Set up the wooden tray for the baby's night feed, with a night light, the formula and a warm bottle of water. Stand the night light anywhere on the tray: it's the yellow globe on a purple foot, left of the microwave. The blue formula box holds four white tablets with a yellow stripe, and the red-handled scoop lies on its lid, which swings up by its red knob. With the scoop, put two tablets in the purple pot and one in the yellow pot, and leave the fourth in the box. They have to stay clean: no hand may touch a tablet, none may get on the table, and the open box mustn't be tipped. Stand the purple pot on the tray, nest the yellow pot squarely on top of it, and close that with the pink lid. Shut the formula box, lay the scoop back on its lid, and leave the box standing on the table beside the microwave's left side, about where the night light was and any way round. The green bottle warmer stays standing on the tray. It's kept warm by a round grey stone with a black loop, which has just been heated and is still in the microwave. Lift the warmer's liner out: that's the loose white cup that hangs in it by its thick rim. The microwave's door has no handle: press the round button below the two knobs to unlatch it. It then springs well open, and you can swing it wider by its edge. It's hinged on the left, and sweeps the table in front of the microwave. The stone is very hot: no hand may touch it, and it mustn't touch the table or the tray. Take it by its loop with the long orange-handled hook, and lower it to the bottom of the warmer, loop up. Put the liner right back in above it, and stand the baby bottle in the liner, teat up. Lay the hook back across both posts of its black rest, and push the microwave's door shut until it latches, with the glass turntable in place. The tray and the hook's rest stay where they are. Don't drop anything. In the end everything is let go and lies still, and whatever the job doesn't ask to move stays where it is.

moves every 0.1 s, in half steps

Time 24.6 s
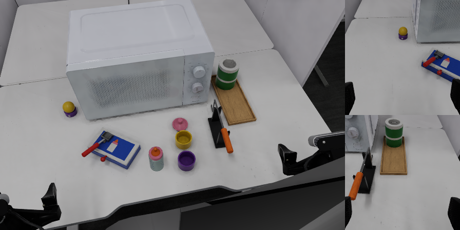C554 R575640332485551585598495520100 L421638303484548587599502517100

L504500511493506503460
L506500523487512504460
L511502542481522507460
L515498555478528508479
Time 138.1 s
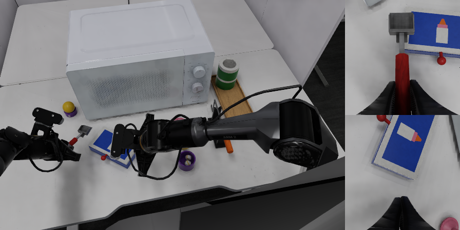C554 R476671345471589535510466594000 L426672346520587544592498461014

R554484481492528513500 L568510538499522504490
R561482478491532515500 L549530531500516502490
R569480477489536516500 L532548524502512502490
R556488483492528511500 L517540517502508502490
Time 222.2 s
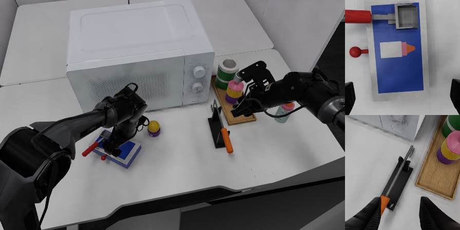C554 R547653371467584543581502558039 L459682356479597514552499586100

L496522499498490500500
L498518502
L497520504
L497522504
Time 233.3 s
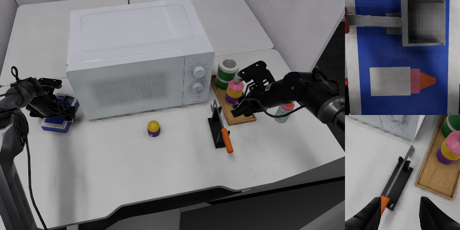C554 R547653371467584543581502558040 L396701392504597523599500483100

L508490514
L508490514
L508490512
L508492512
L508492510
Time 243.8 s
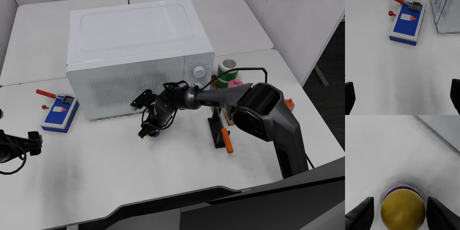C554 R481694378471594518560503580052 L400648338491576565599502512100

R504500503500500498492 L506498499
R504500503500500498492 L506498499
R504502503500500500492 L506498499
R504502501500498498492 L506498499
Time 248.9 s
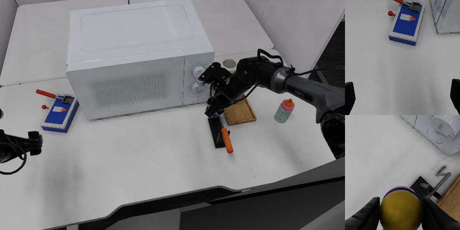C554 R531666379471593522561501579042 L400648338491576565599502512100

R582512520 L504498499
R579514522 L504498499
R572520531 L506498499
R567530536 L506498499
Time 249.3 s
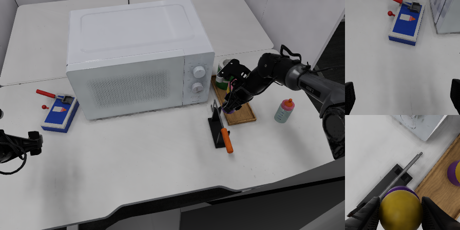C554 R543667384470593523561500579042 L400648338491576565599502512100

R562538539498498502500 L504498499
R557538546
R552538552
R546536551
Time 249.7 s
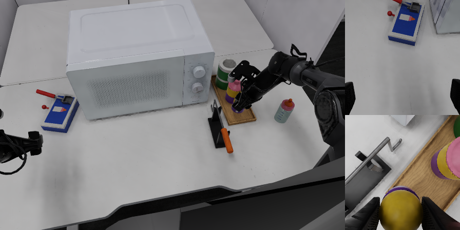C554 R554676392470593520561502579042 L401648338491576565599501511100

R536544541
R525550531504502503500
R517542521
R510540512
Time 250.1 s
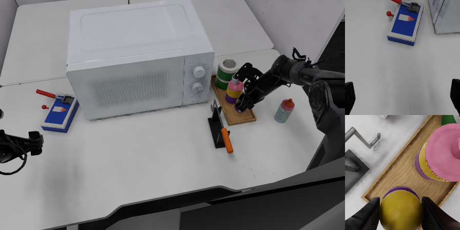C554 R557682397470593522561501579042 L401648338492575565599501511100

R506538501
R503538494
R501532494
R501522494
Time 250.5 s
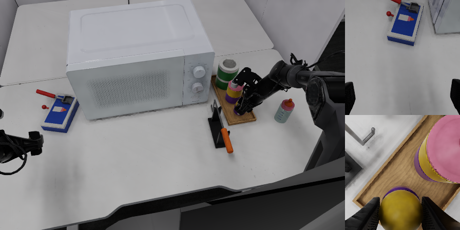C554 R558688398469592523561500579042 L401648338492575565599501511100

R501518494
R501518492
R501522492
R501524492
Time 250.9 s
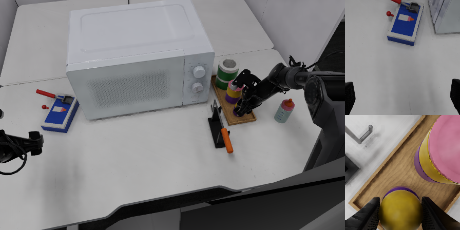C554 R558691398469592523561500579042 L401648338492575565599501511100

R501522492
R501514492
R501508492
R502506490
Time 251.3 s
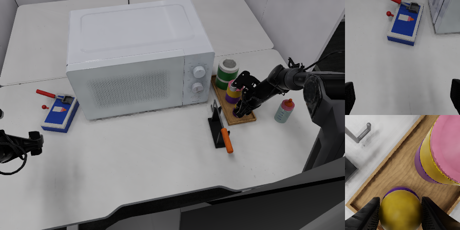C554 R558692398469592523561500579042 L401648338492575565599501511100

R502508490
R502508490
R502506490
R502506490
R502508490
R502508490
R502508490
R502508490
R502508490
R502506490
R502506490
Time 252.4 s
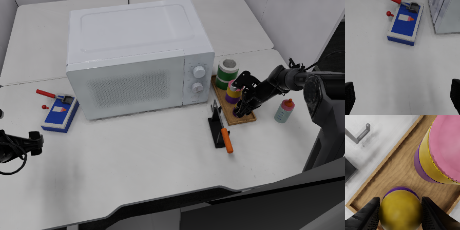C554 R558692398469592524561500579042 L401648338492575565599501511100

R501506492
R501506492
R502506490
R501506492
R501506492
R501506492
R502506490
R502506490
R501506492
R501506492
R501506492
R501506492498498500524
R501506492498498500524
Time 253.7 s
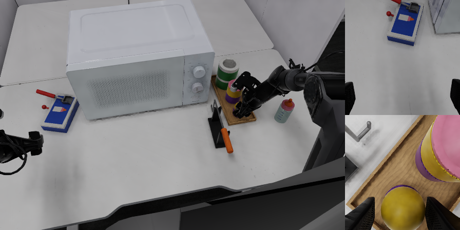C554 R558693397469592523561501579058 L401648338492575565599501511100

R501502494498500500513
hold
R499496504
R499496504
R499496504
R499496504
R499496504
R499496504
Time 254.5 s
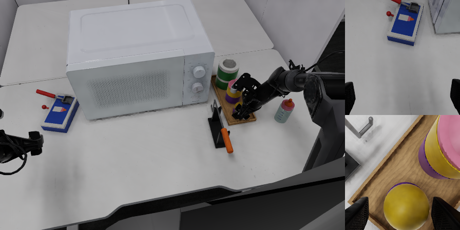C554 R558693397469592522561502579065 L401648338492575565599501511100

R500496502
R500496502
R499496504
R499496504
R500496502
R500496502
R499496504
R500496502
R500496502
R500496502
R500496502
R500496502
R500496502
R499496504
R499498504
R499498504
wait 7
R505484495
R510466490
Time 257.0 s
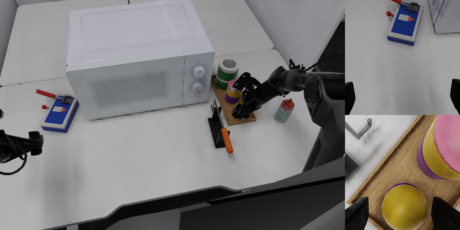C554 R558692397469592523561501579065 L401648338492575565599501511100

R517426493502504502500
R523396496504510503500
R509394530505524507535
R494406560508536510535
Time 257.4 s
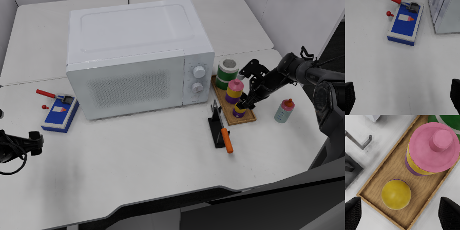C554 R561677400469591527567500574088 L401648338492575565599501511100

R480420580508546512520
R472426589510548512500
R470432592510548512500
R472438591510546512500
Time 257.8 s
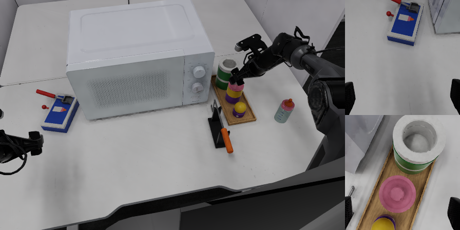C554 R557664416473587542584500554099 L401648338492575565599501511100

R476462579508538510500
R481482564505530507500
R483498550503520505500
R487500540504516503500
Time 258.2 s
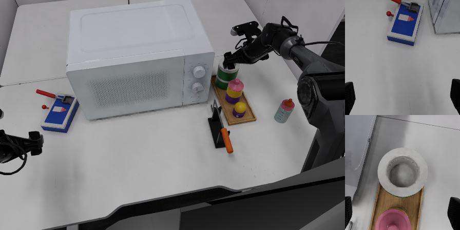C554 R554661425477585548592502540099 L401648338492575565599501511100

R488498532504512503500
R492502525504506501500
R493508519
R493512515
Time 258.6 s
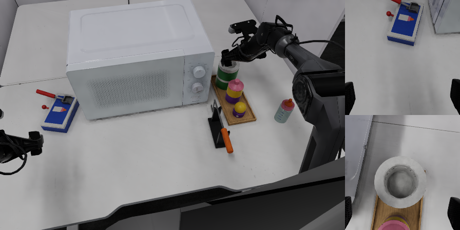C554 R553662429479585549593502536099 L401648338492575565599501511100

R493512515
R493512517
R493510515
R494504511
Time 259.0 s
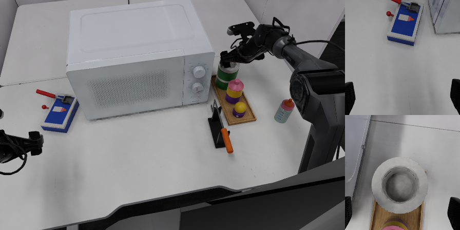C554 R553665431480585548593502536099 L401648338492575565599501511100

R494500509
R495496507
R495496507
R495496507
R495496507
R495496507
R495496505
R495498505
R495498505
R495498505
R497498506
R497498506
R497498506
R495498505
R495498505
R497498504
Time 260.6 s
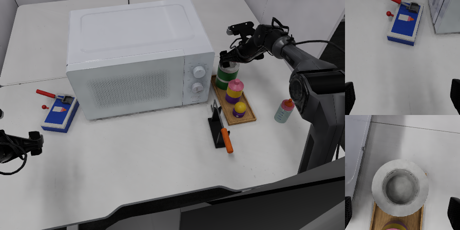C554 R552665431480585549593502536099 L401648338492575565599501511100

R497498504
R497498504
R497498504
R497498504
R497498504
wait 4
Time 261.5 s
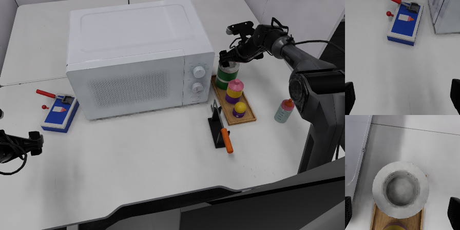C554 R552664432479584550593502536099 L401648338492575565599501511100

hold
R497510506
R496520511
R495530517
R495532517
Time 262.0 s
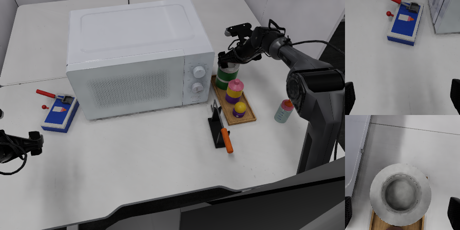C554 R552668434480584550593502536099 L401648338492575565599501511100

R493530517
R493524515
R496518511
R496514510
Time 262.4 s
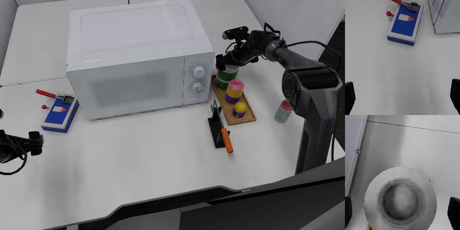C554 R551672436480584550593501536099 L401648338492575565599501511100

R496512510
R496512510
R496514510
R497510506
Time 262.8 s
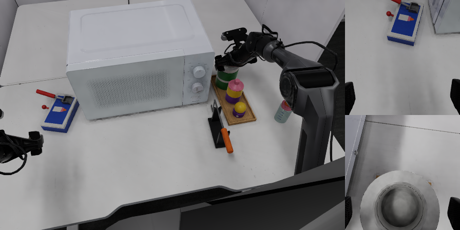C554 R550675438480584550593501536099 L401648338492575565599501511100

R498504502
R500500500500502502495
R500498500500502502495
R500498500500502502494
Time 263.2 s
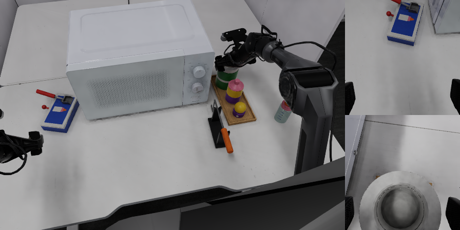C554 R550675438480584550593501536094 L401648338492575565599501511100

R500498500500500502494
R500498500500500502494
R500500500500500502494
R500500500500502502494
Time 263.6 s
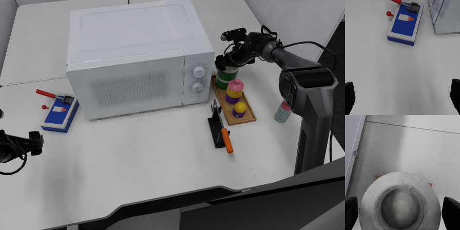C554 R550675438480584550593501536086 L401648338492575565599501511100

R500500500500502502494
R500500500500502502494
R500500498500500500494
R500500498500500500494
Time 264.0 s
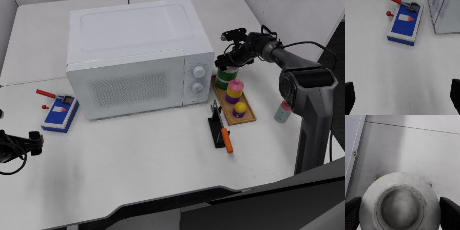C554 R550675438480584550593501536077 L401648338492575565599501511100

R500500498500500500494
R500500498498500502494
R500500498500500502495
R502500498500500500495
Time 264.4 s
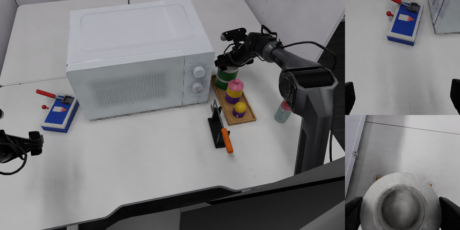C554 R550675438480584550593501536076 L401648338492575565599501511100

R502500498498502500507
hold
hold
hold
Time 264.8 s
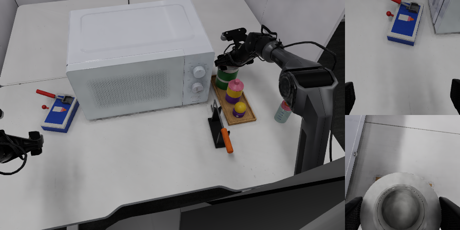C554 R550675438480584550594502535076 L401648338492575565599501511100

R500486500502500500500
R500472500506500501500
R499450504510500502500
R499430506514498502500
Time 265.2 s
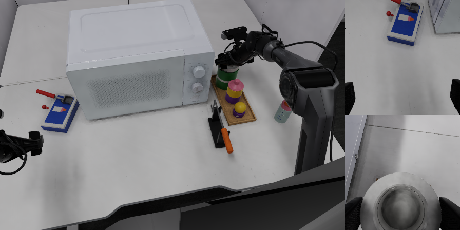C554 R550672438480583551594501535076 L401648338492575565599501511100

R515420507516498503500
R531414507518498503500
R555446512514498502500
R575484511506500501500
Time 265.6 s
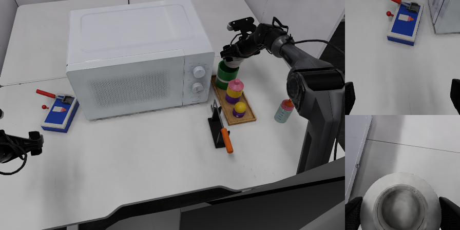C554 R555663440478580556593500537076 L401648338492575565599501511100

R581516510498500500500
R582532508494498499500
R580540508492498499500
R578538507494496499500
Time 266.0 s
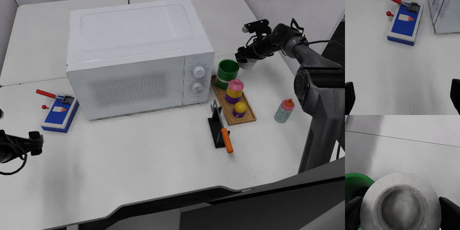C554 R568668441478581555593500537076 L401648338492575565599501511100

R578542507492496499500
R578548505492496499500
R570540506494498499500
R556544508
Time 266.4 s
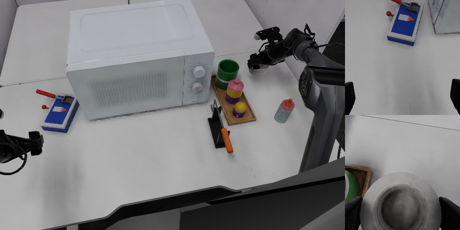C554 R580677442479584550592501538076 L401648338492575565599501511100

R539548507
R526540504500498500500
R515536505
R510532504
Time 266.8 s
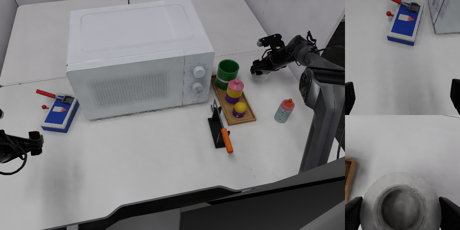C554 R584685443478585549592501540076 L401648338492575565599501511100

R508530503
R506526501
R506518499
R507514497
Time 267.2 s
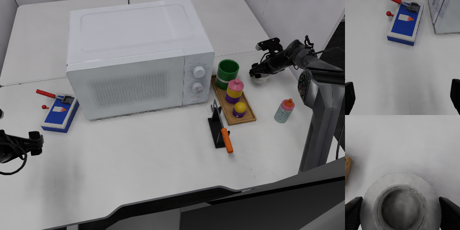C554 R584689443478584549592501540076 L401648338492575565599501511100

R507514497
R506518499
R506520499
R507518497
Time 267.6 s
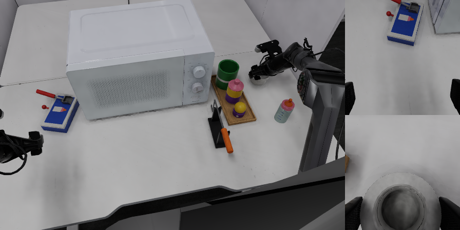C554 R584691443478584549592501540076 L401648338492575565599501511100

R507512497
R507506497
R507504497
R507506495
R507504495
R507504495
R507506495
R507504495
R507506495
R507504495
R507504495
R507506495
R507506495
R507504495
R507504495
R507506495
R507506495
R507504495
R507504495
R507506495
R507504495
R507506495
R507506495
R507504495
R507504495
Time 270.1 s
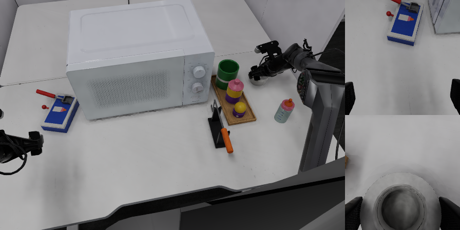C554 R584692443478584550592500540076 L401648338492575565599501511100

R507506495500502502524
R507506495500502502524
R507506495500502502513
R505506495
